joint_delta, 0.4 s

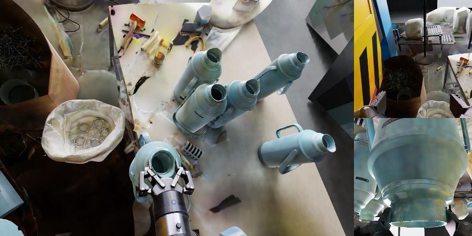R joints 112 -127 125 -141 -111 16, 351 -127 1000, 82 -5 -58, 6 100 0, 74. L joints -69 -110 33 43 -84 12, 265 240 1274, 81 20 -55, 17 -98 -10, 87. Camera 296 1 1579, 30 -29 -91, -8 -96 27

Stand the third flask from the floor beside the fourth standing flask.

R242442506534577439460
